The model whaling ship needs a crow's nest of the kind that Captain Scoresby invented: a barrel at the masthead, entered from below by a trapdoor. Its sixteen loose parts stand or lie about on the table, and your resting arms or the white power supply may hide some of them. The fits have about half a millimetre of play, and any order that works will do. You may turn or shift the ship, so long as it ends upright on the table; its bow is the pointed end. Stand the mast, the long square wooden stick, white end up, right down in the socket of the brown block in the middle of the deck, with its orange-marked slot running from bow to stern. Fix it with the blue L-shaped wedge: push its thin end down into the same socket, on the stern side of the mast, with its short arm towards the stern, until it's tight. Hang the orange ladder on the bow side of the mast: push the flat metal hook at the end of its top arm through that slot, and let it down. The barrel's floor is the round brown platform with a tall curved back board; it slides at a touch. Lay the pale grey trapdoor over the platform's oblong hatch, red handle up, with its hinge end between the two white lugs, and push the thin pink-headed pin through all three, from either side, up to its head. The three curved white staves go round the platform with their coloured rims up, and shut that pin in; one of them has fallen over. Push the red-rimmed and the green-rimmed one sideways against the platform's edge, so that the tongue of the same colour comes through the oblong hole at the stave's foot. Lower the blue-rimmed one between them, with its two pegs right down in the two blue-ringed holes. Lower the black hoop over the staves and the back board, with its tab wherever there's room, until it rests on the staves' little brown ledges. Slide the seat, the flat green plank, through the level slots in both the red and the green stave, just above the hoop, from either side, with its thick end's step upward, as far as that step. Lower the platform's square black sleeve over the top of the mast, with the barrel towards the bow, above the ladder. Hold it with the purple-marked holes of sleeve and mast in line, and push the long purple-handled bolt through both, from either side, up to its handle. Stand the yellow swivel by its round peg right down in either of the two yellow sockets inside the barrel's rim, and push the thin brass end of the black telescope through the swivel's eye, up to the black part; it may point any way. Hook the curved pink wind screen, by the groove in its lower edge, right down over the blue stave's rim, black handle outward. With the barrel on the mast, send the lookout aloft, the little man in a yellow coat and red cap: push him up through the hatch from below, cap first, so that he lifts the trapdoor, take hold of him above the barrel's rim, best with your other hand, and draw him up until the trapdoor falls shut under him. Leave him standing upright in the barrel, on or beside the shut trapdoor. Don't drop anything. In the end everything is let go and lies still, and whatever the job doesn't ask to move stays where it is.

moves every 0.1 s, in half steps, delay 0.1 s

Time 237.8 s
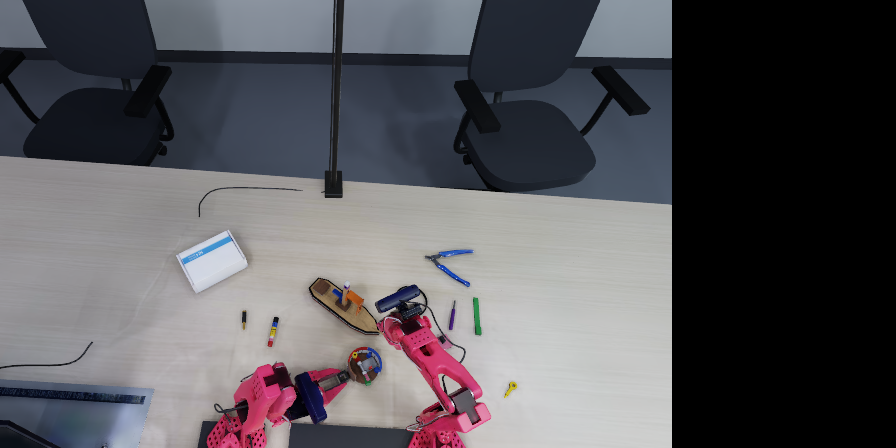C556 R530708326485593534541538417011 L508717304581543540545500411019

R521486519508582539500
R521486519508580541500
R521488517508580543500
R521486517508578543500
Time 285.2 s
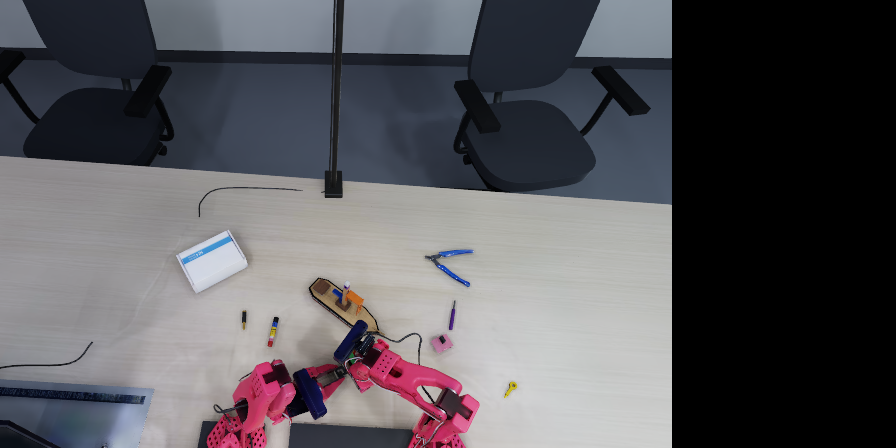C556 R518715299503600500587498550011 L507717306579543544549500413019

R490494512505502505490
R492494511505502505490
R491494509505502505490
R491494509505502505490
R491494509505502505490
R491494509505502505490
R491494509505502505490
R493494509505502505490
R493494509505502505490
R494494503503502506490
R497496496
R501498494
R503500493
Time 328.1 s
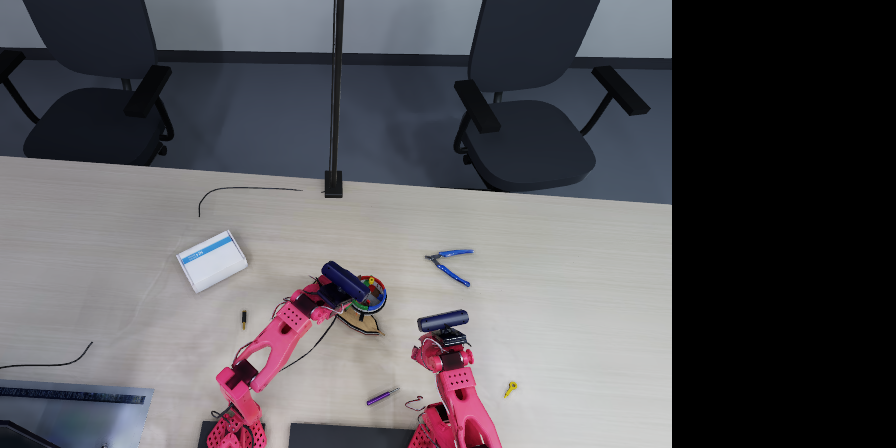C556 R544700314492589545555466576015 L511682342550561561578499437004

L502506498
hold
hold
hold
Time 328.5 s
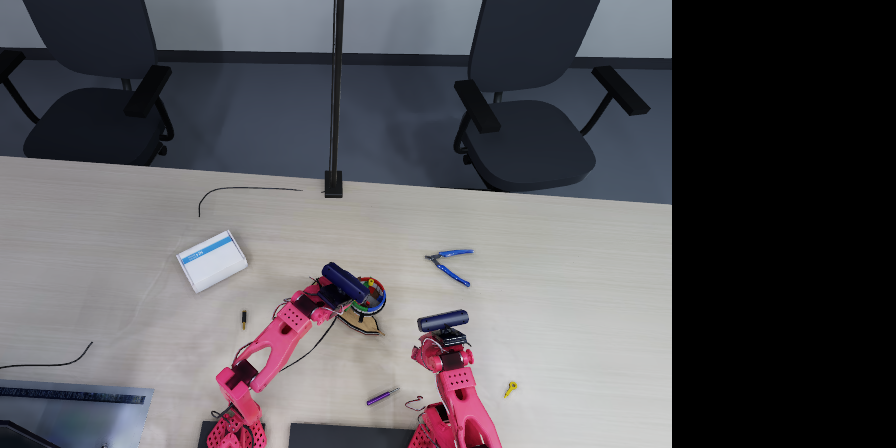C556 R544700314492589545555466576015 L511682342550561561578499437004

L502502498502504502498
L502502498505506503498
L504502497505508507498
L504502497507510509498
L502504498505508507498
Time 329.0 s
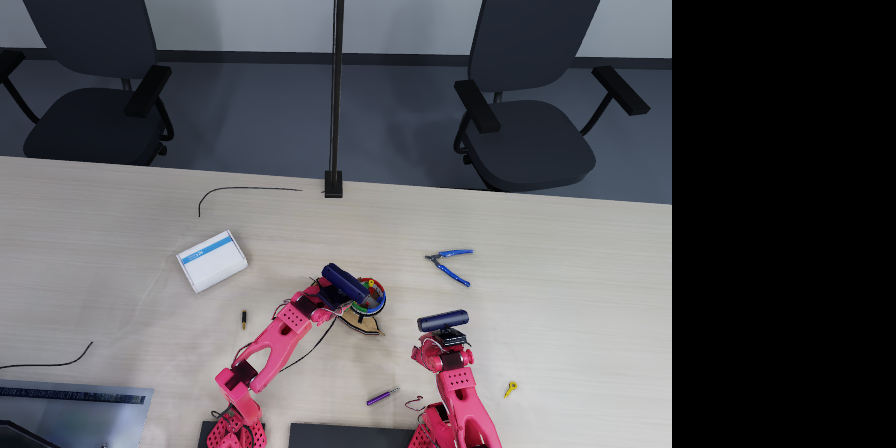C556 R544700314492589545555466576015 L511682342550561561576503435004

L502504498505506507498
L502500500505506505498
L502502500503504504498
hold
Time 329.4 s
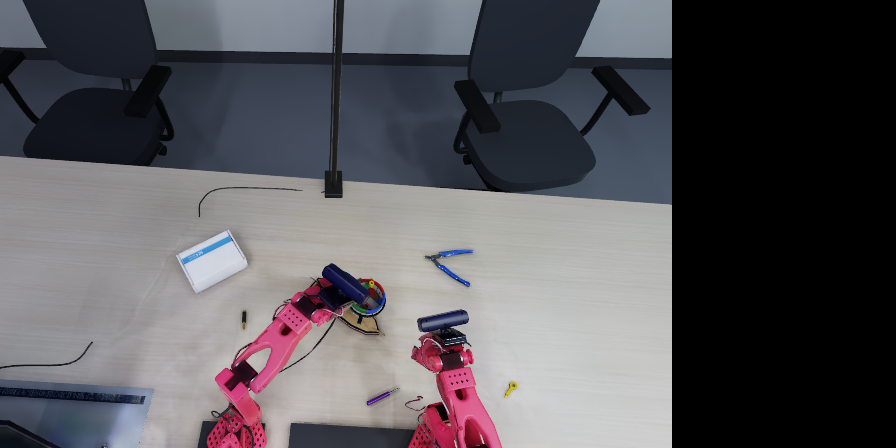C556 R544700314492589545555466576015 L511682342551561561575504434004

hold
hold
hold
L500502500502502502514
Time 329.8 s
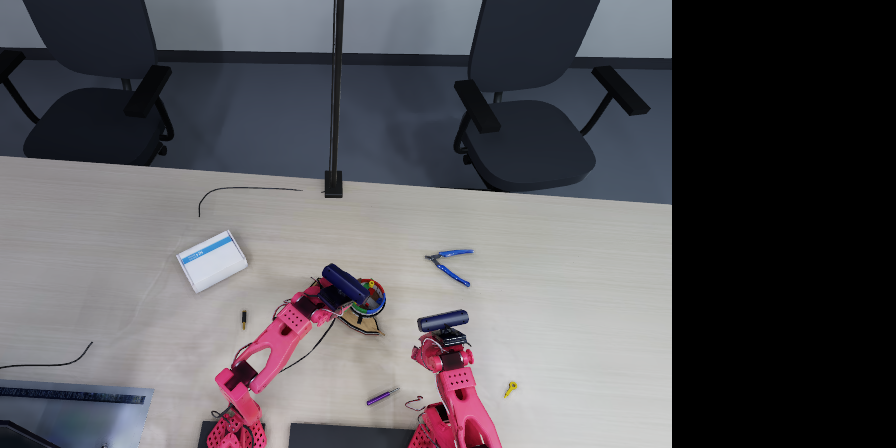C556 R544700314492589545555466576015 L511682342551561561574505433004

L500502500500502502509
L500502498498498500506
hold
hold
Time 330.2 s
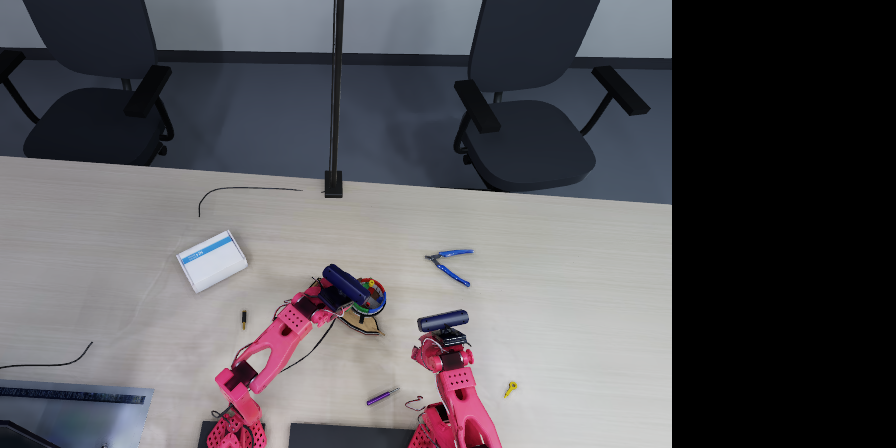C556 R544700314492589545555466576015 L512682342551560562573507432012

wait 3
L502502498500500498500
L502504498
L494498489496500501500
L487492482
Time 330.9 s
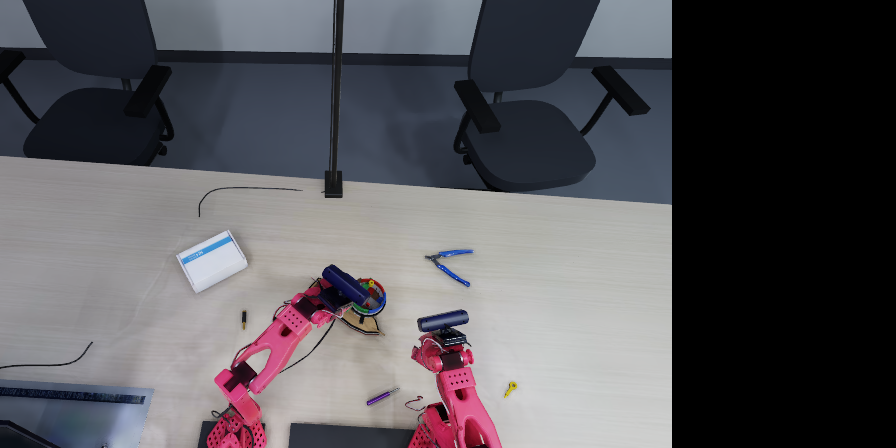C556 R544700314492589545555466576015 L511682341552560561573507432012

L485484478
L482482476500500500500
L484482486515508506500
L485484496530514510500
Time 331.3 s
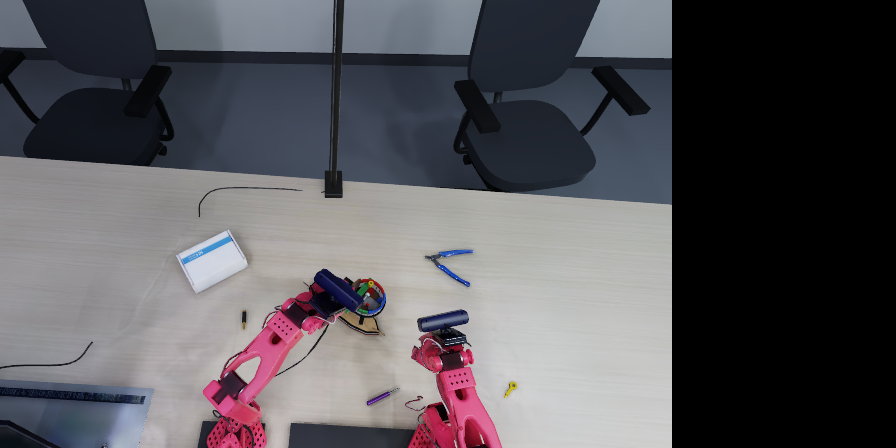C556 R544700314492589545555466576015 L508677337553558562571510431012

L490488501549524515500
L494490503562528523500
L495498505567526528500
L497498507573522532500
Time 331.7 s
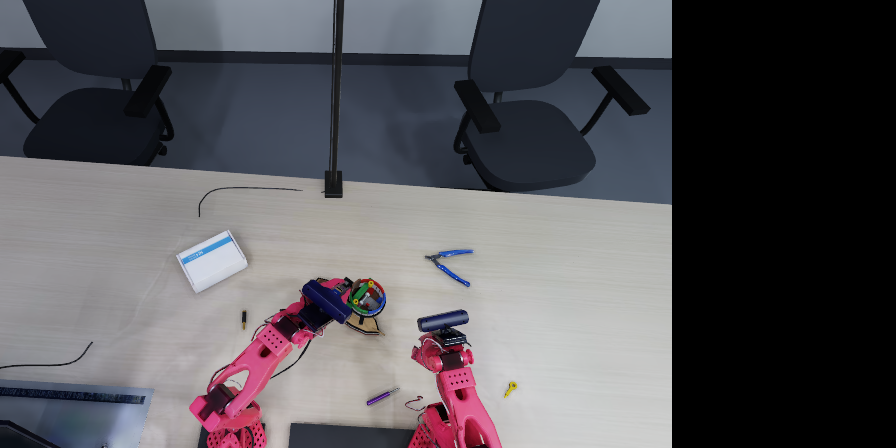C556 R544700314492589545555466576015 L507674337560536572552551432012

L497504507574518533500
L497508507574512535500
L494506503574506535500
L490506498570500536500
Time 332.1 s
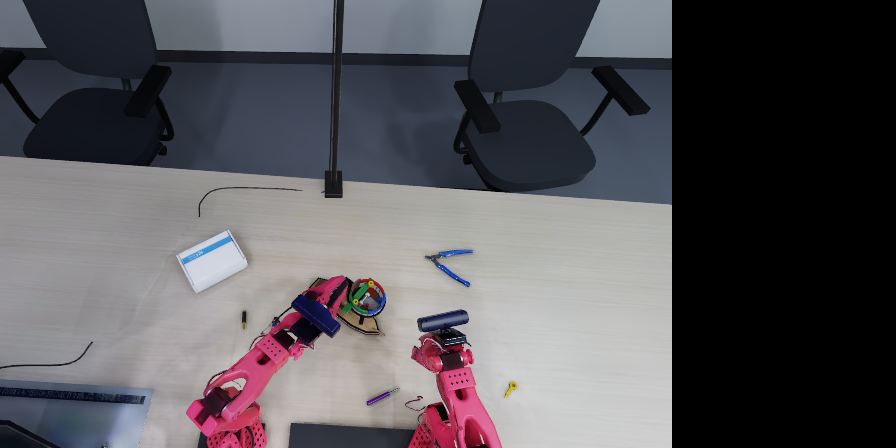C556 R544700314492589545555466576015 L507672338562504578528592472012

L497504505559496530500
L504504514548494523500
L509510521533494515500
L514512524519496507500
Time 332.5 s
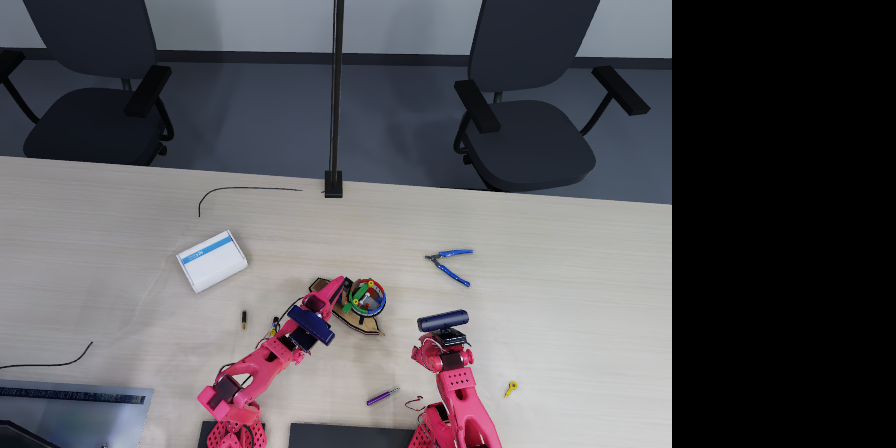C556 R544700314492589545555466576015 L507674339561487578511599507012

L513510522509498503500
L511508519
L506504511
L501500506
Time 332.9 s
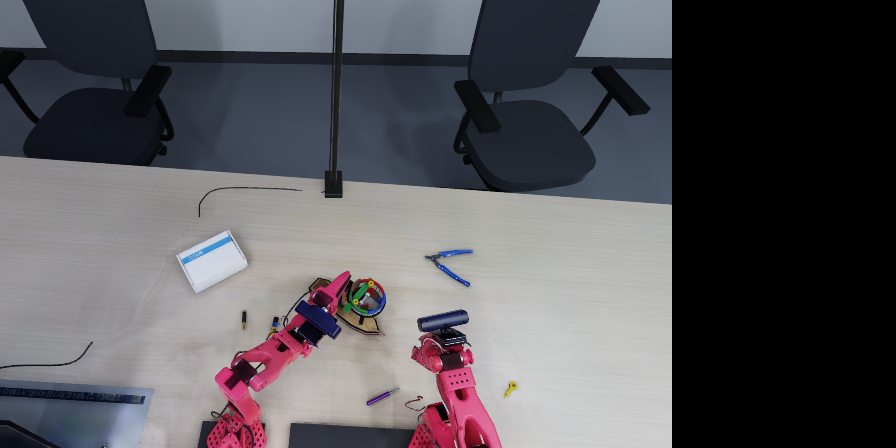C556 R544700314492589545555466576015 L510676343560486578510599510012

L498498502
hold
hold
hold
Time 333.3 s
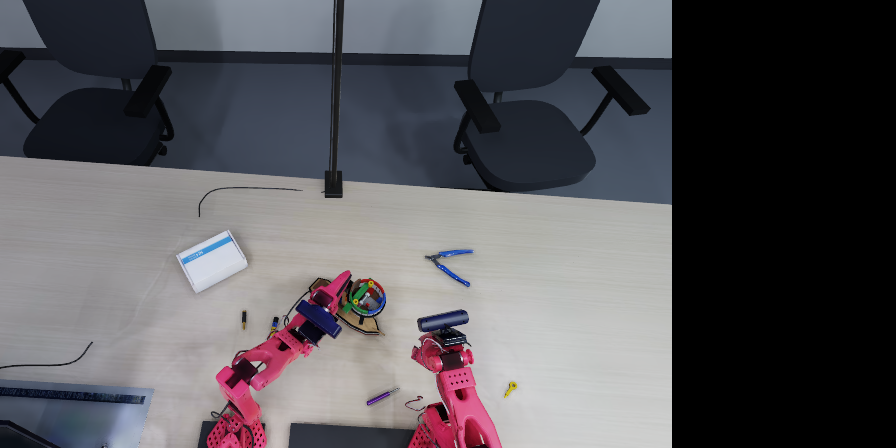C556 R544700314492589545555466576015 L510676343560485578510599511012

L499502504
L500504502
L500504502502500502500
L500506502
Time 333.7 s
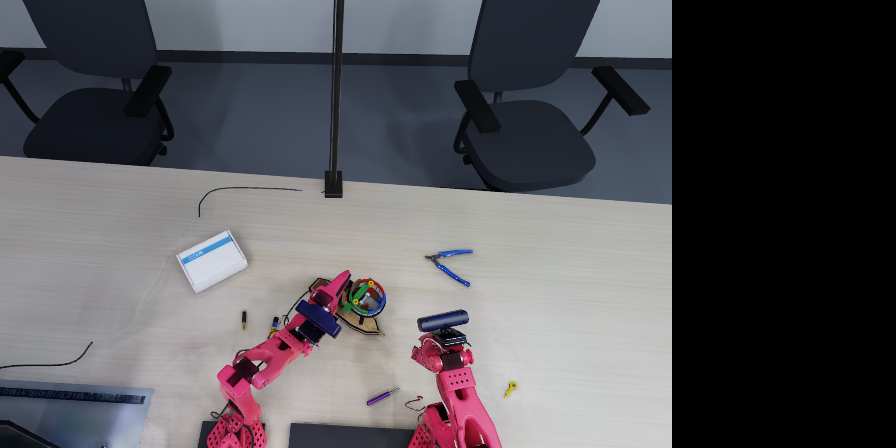C556 R544700314492589545555466576015 L510677343560485579509599511012

hold
hold
hold
hold
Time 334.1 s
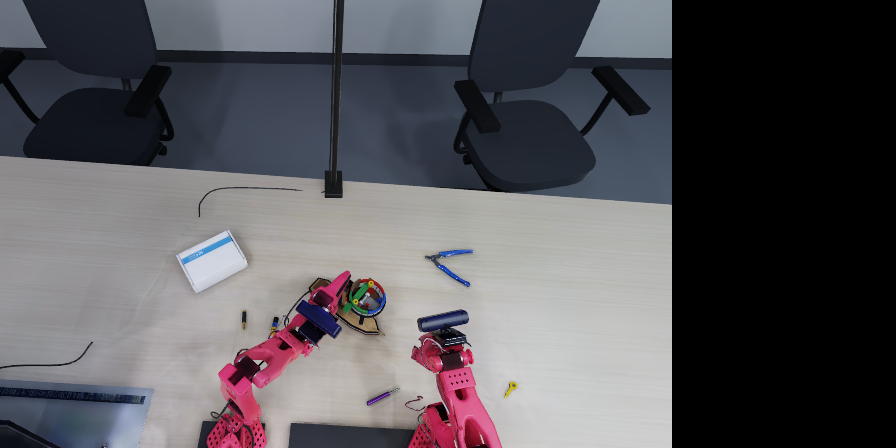C556 R544700314492589545555466576015 L510677343560485579509599512012

L498506500
L498512500498500502500
L500514500
L498514498498500498500
L498514498
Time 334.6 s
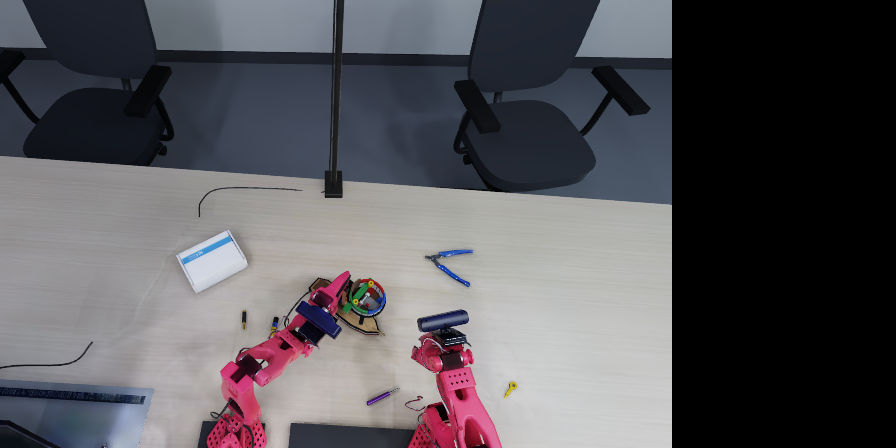C556 R544700314492589545555466576015 L510678343560483579510599513012

L500516500
L504520497494502503500
L505524495490504503500
L505520495492502503500
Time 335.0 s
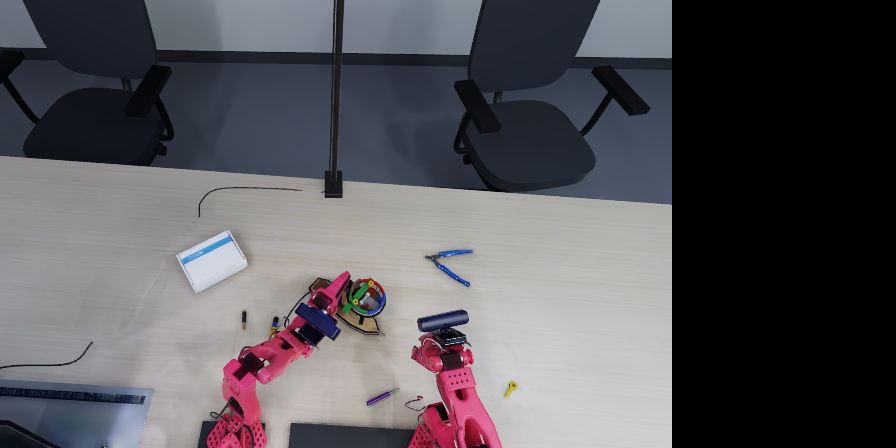C556 R544700314492589545555466576015 L509678343559481578512598515012

L504522497493502505500
L502528498489502508500
L502526498489502506500
L502524500489502506500
L502524500491500505500
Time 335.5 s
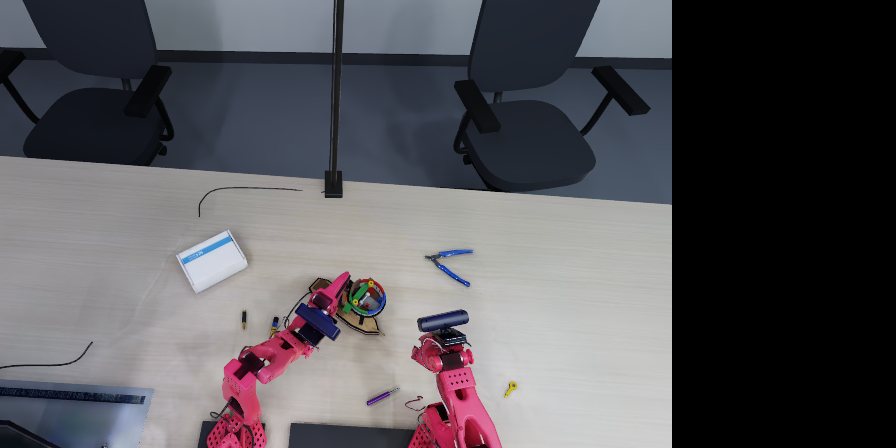C556 R544700314492589545555466576015 L509678343559481578512598515012

L502524498491502505500
L502514498492502503500
L502514498494502503500
L500512498494500503500
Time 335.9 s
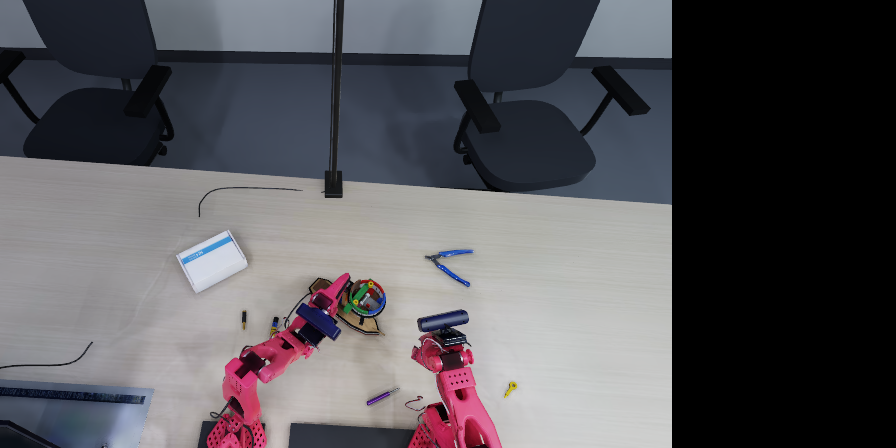C556 R544700314492589545555466576015 L510680343560483579510599513012

L500512498494500503500
L500510498
L502510498
L500508498
L500506498
L500506500
L502506500
L500504500
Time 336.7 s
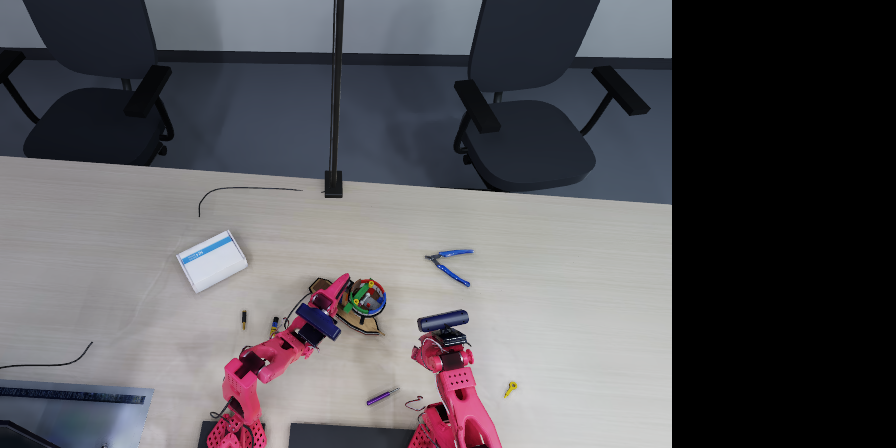C556 R544700314492589545555466576015 L509680343560484579510599513012

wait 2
L502490500502500500500
L500476500504500497500
L500470500
L500464500505500495500
L492462489507500495500
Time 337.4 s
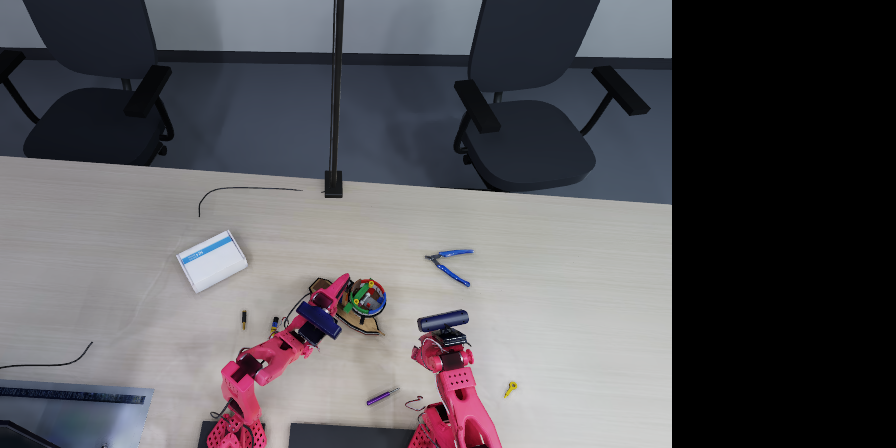C556 R544700314492589545555466576015 L510680343560490579506600508012

L485462480509500493500
L482460474511500490500
L480456473514500488500
L489470455495508482500
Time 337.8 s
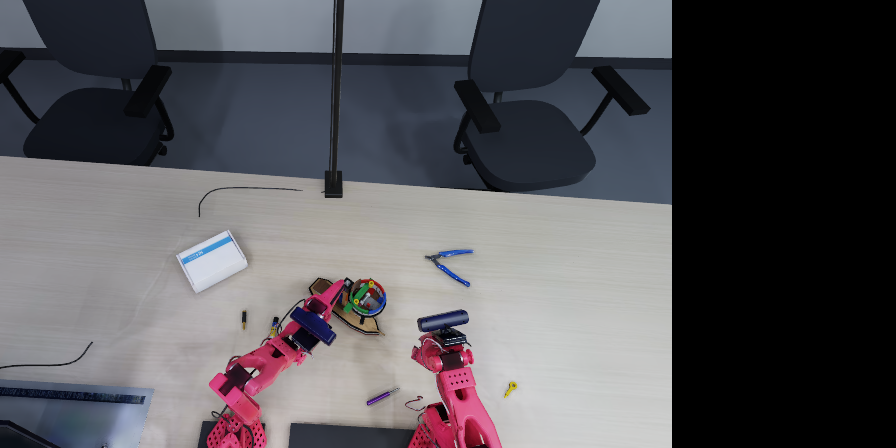C556 R544700314492589545555466576015 L506680338561493579504600505012

L497482440476516475500
L507496436461520471500
L515508437453522469500
L527522439443522470500
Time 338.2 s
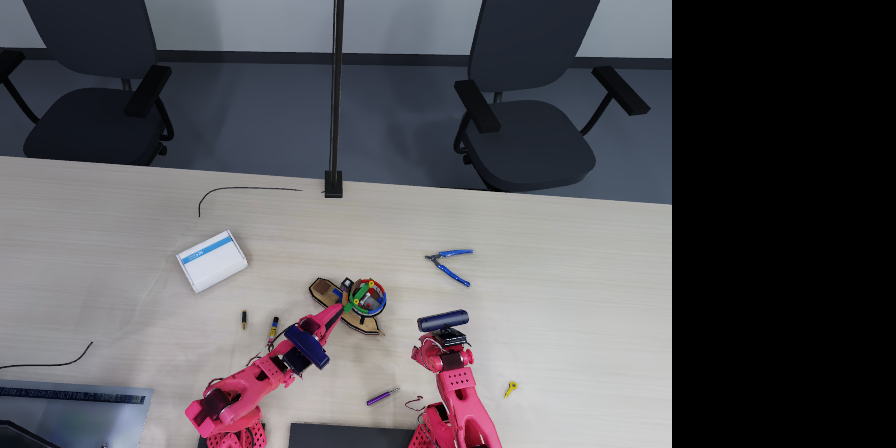C556 R544700314492589545555466576015 L507685325571510569517593469012

L534534442435518473500
L544534445432514476500
L551534446430510478500
L548536442429504482500
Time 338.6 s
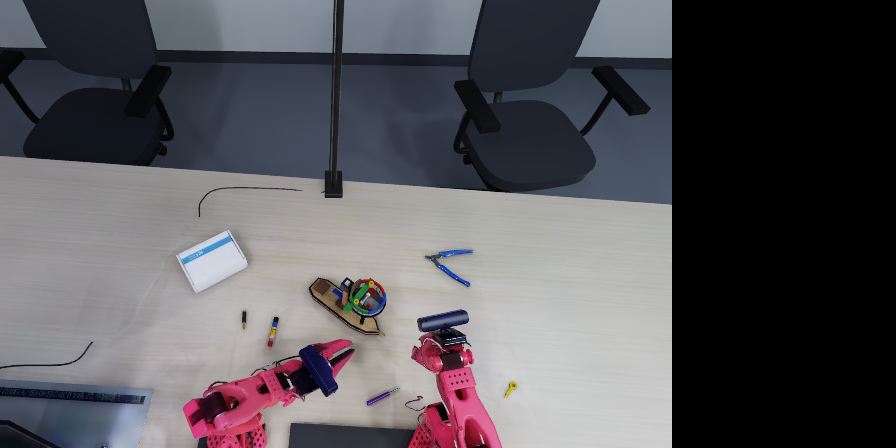C556 R544700314492589545555466576015 L514700311579539547519557420012

L546538441429500486500
L536532446442496490500
L529522453454494493500
L528506470470496490500
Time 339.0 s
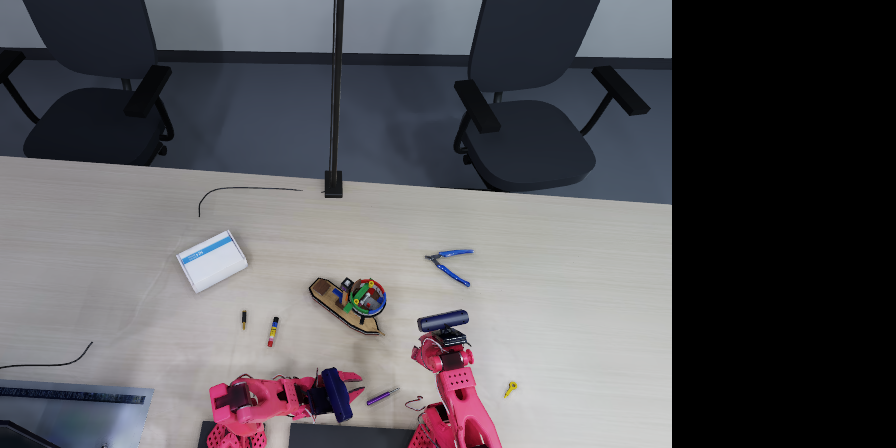C556 R544700314492589545555466576015 L518714298576560525522512403012

L526496482482496490500
L523482494494498487500
L525472502504500483500
L525470506503500481500
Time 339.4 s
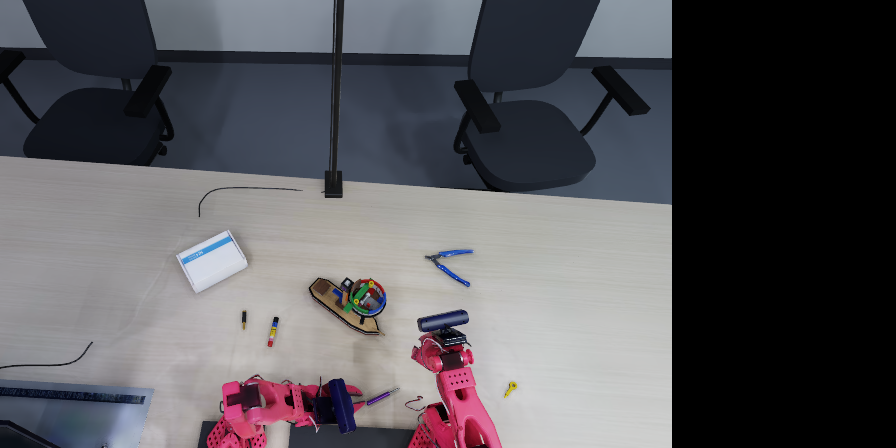C556 R544700314492589545555466576015 L518717295573565520524503403012

L523472507504500483500
L523470507504500483500
L523470507505500481500
L517480504504500487500
L510486502501500492500
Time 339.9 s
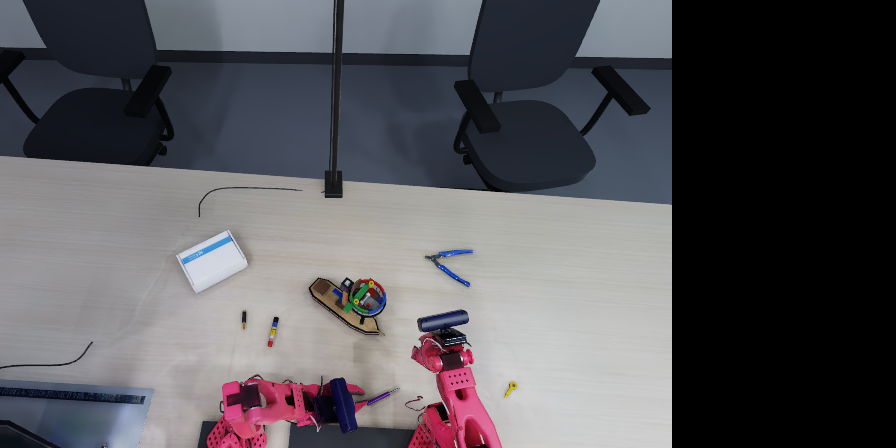C556 R544700314492589545555466576015 L519716295575562521524503403012

L506490501
L504496501
L502498502
hold
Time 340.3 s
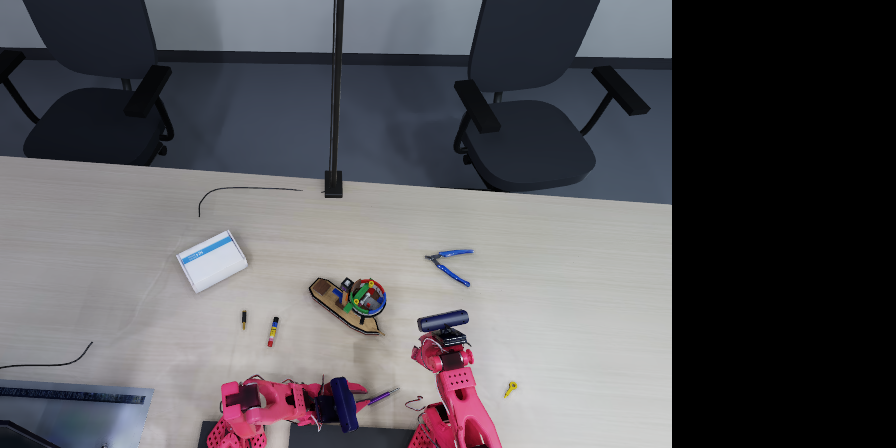C556 R544700314492589545555466576015 L520714295577561521524503403012

hold
hold
L501500496498500498513
L505500491493500497513
L508508485489498496508
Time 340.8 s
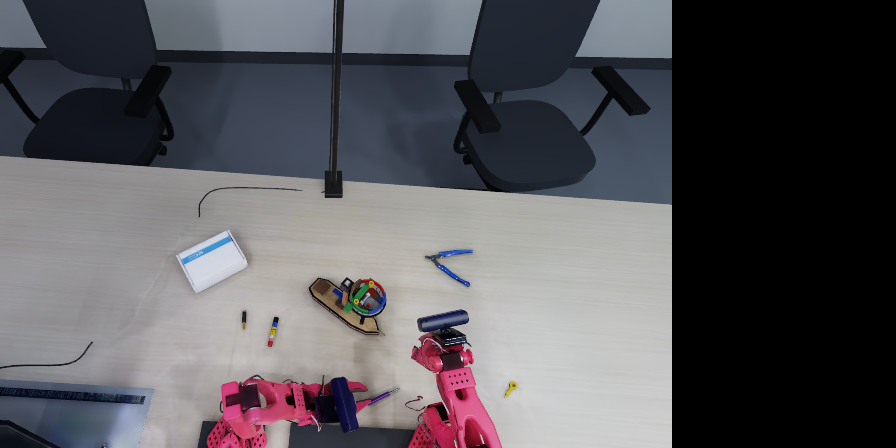C556 R544700314492589545555466576015 L521714295578560520525501403023

L510512484487498496500
L514518496494498501500
L519516507
L513512508
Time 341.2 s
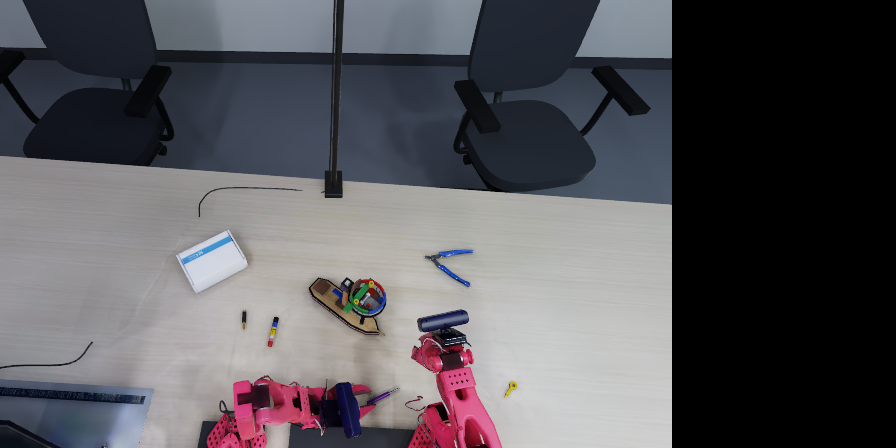C556 R544700314492589545555466576015 L524717293579559518526495404024

L511510506
L511510504
L511508504
L507504503
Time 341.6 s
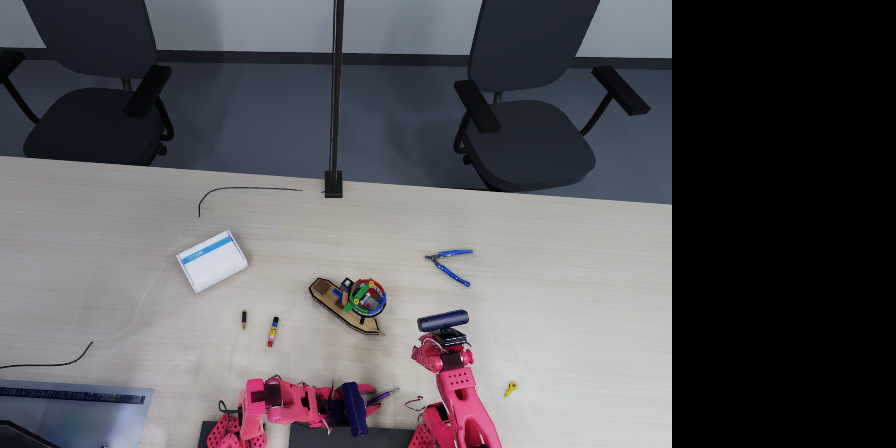C556 R544700314492589545555466576015 L526719294579559518526495404024

L504504501
L503506504
L501504506502500500500
L497502509502498500500
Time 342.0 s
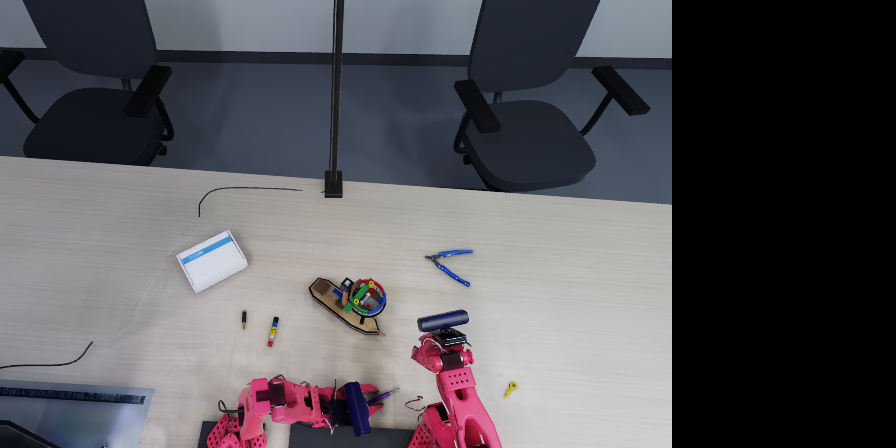C556 R544700314492589545555466576015 L527719294579558518526495404024

L496504511
L496504511502498502500
L497504507
L499502504
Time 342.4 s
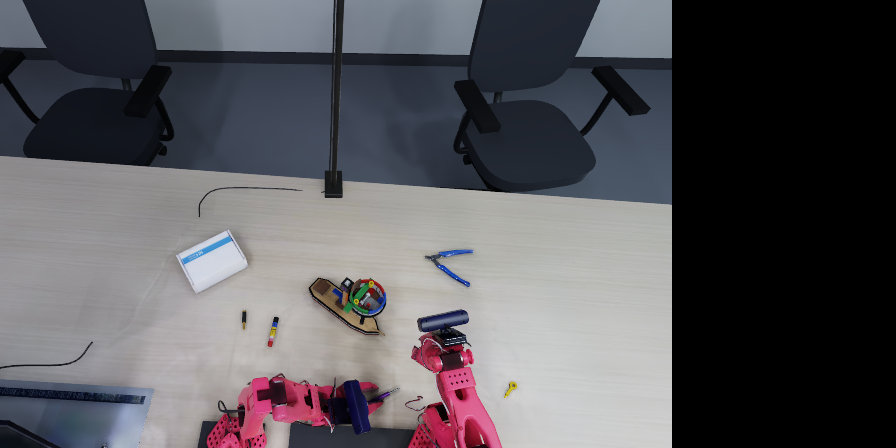C556 R544700314492589545555466576015 L527719295579558520528495404024

L498504502
L498502502
L498502502
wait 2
L498502502500500502476
L498502500500500502476
